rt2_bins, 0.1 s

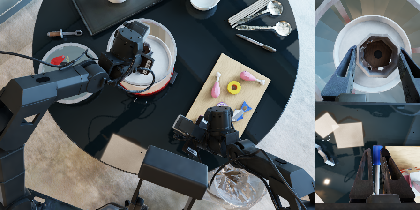R 327 -35 66, 8 56 -82, 99 -15 -1, 11. L 495 157 177, 65 -11 -75, -16 -99 1, 50. Camera 239 19 960, 15 6 -99, 34 -94 0

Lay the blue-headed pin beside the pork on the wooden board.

0 122 121 123 128 128 136 255 128 128 120 128 128 128 193
